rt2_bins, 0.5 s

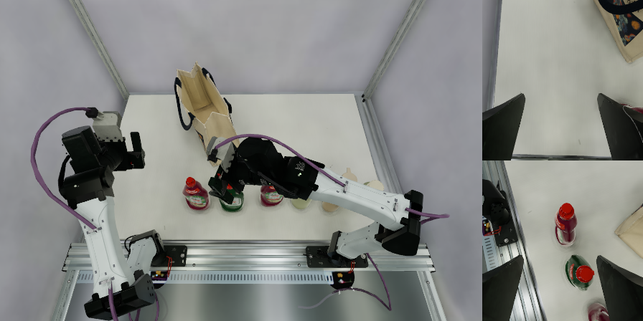R 147 80 295, 27 84 -46, 95 -31 0, 84. L 233 348 296, 84 2 -54, 2 -100 -1, 85. Camera -179 4 938, 52 2 -86, 1 -100 -1

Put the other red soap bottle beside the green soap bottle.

0 127 130 135 132 126 129 1 128 128 128 128 128 128 0
